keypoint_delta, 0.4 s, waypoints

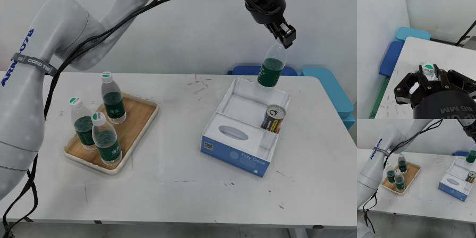R 286 353 601, 59 77 22, 33 2 -95, 33. Camera 635, 0 75 66, 100 -1 0

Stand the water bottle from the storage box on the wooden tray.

R335507552514505446486504506
